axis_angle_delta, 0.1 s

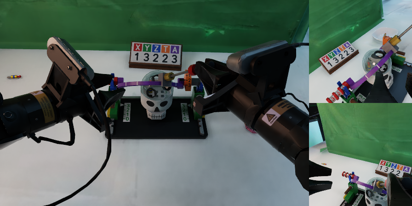R 344 -60 260, 85 51 -11, 51 -86 -7, 12. L 359 103 196, 69 -65 -32, -72 -67 -18, 29. Camera 17 30 537, 67 -1 -75, 1 -100 3

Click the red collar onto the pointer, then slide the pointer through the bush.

right position: 0.6 0.9 -1.1; rotation: -0.41 -0.67 0.62 0.5; gripper: 0.0
left rotation: 0.44 0.48 -0.76 0.1
